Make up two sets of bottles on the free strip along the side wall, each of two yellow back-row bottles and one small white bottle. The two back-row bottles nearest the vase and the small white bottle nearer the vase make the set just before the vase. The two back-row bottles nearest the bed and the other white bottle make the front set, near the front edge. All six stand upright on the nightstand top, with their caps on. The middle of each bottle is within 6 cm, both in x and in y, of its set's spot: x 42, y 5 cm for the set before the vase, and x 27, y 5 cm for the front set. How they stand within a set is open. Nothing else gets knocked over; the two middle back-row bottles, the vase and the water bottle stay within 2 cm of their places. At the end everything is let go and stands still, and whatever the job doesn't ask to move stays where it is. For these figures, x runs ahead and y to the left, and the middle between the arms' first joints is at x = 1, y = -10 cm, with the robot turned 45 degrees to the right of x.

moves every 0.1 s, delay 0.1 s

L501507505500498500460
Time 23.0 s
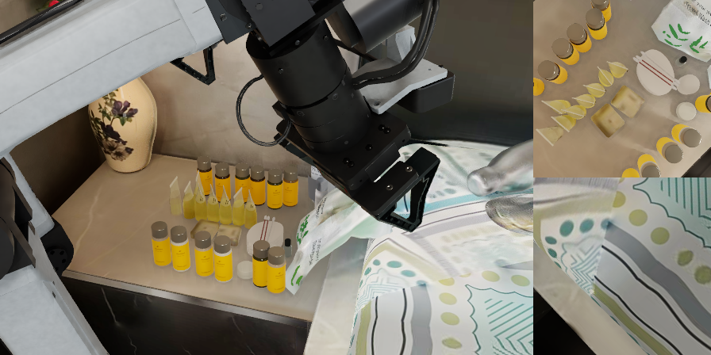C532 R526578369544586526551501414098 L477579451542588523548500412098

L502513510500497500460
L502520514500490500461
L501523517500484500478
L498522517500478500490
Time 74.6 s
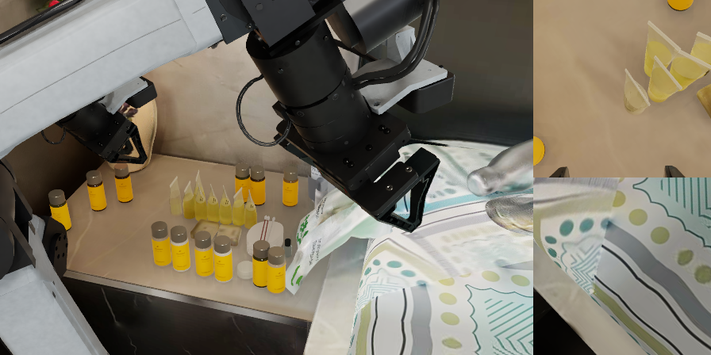C532 R526579369543586526550501414098 L452621464547577543565503424037

L550479510505528493500
L551479511505528493500
L538481507505520494500
L539480508506520493500
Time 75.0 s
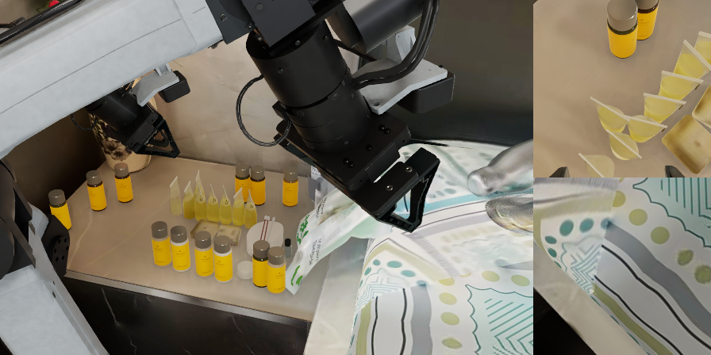C532 R526579369543586526550501414098 L465620468559575530544501410037

L543480510505522493500
L537482509504519493500
L538483509504520493500
L543482512504522492500
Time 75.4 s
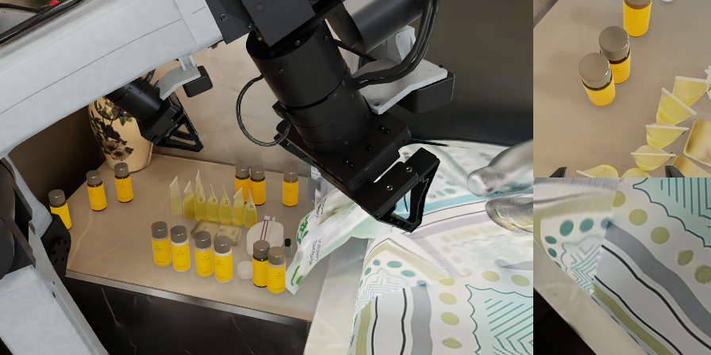C532 R526579369543586526550501414098 L474619471565573520528502404037

L540483511504519493500
L541485510503517493500
L544484511503516493500
L550485515503517493500
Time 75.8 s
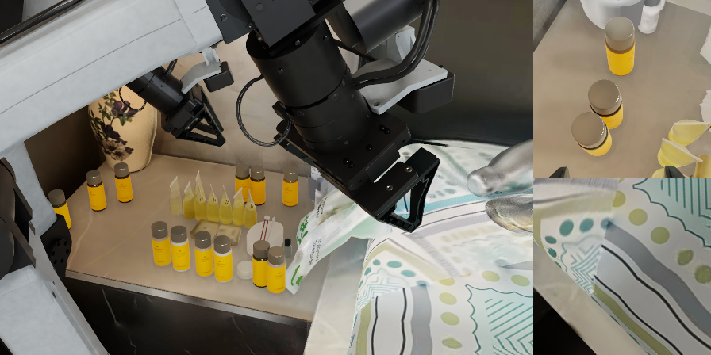C532 R526579369543586526550501414098 L485618475570571509512502401037

L538487509502513494500
L535495507501509495500
L534500506500505496500
L534504506499504498500
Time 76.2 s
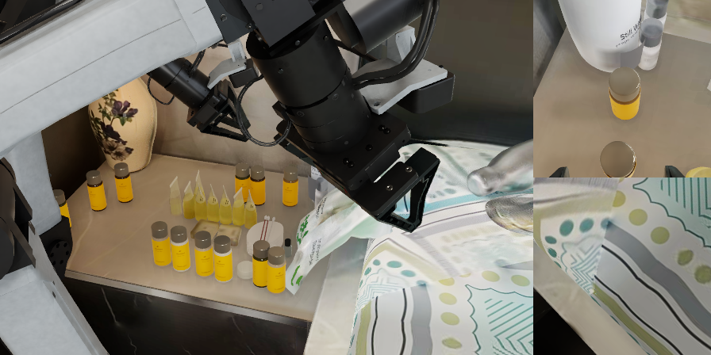C532 R526579369543586526550501414098 L494619478572569503502502400037

L526507501497502499500
L520505500
L516505499498501499500
L513507497497501500500
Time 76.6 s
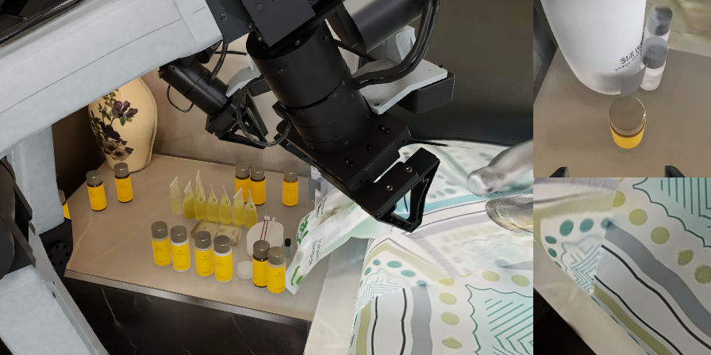C532 R526579369543586526550501414098 L501623479573568500498502400037

L511510496497501500500
L509505497
L509506495
L510509495497501500500
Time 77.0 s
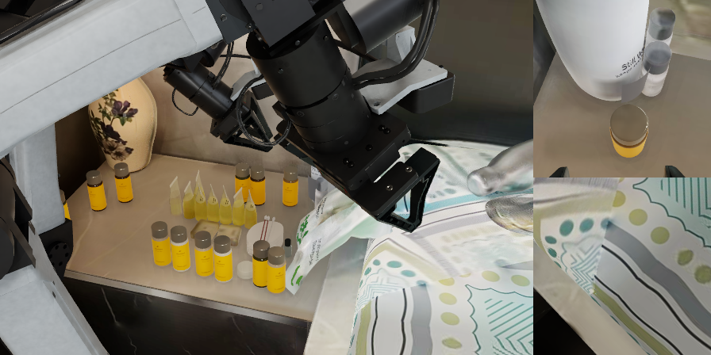C532 R526579369543586526550501414098 L503624479573568500498502400037

L511511494497501500500
L510511494497501500500
L508508494497501501500
L507506495497500501500
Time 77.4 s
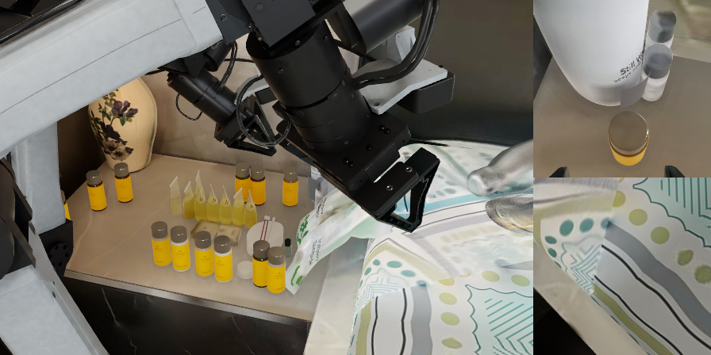C532 R526579369543586526550501414098 L504626479574568500497502400037

L506504496497500501500
L506504496497500500500
L506504496
L505503496
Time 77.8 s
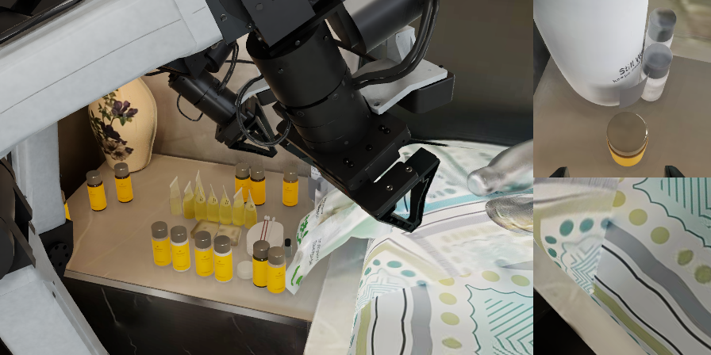C532 R526579369543586526550501414098 L505627479573568500498502400037

L505504495497501501500
L505504495497501500500
L505503495
L505503495497501500500
L505503495497501500500
L505503495497501500500
L505503495497501500500
L505503495
L505502496
L504500497
